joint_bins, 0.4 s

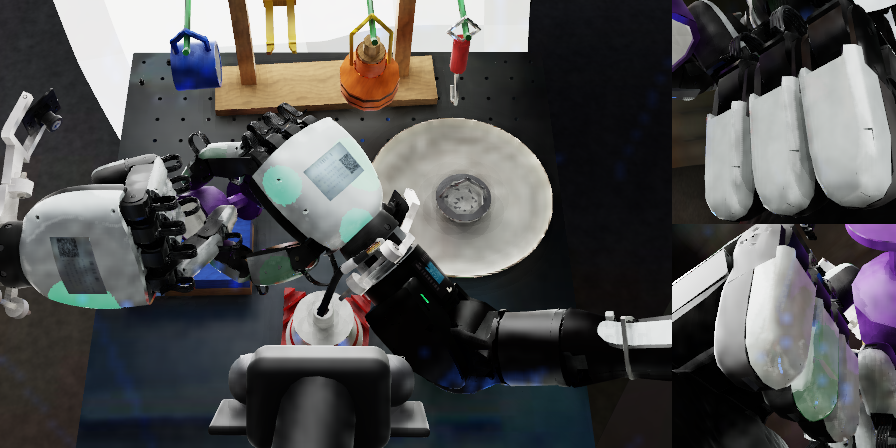R joints -32 -78 46 18 60 -75, 372 113 208, 0 92 -39, -74 -26 -62, 43, tips 21 102 77, 25 36 85, 22 75 6, 41 72 -3, 58 70 -12. L joints 42 -37 59 57 -86 72, 372 122 216, 36 -60 -72, -36 -80 48, 43, tips 27 -105 79, 29 -40 86, 13 -78 8, 31 -76 -3, 47 -74 -13. Camera 3 0 859, 48 1 -87, 0 -100 -1

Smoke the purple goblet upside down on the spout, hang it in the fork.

128 128 128 128 128 128 80 128 128 128 128 128 128 128 128 128 128 128 128 128 128 128 130 127 128 127 126 130 175 127 124 129 128 133 129 128 128 128 128 128 128 128 128 128
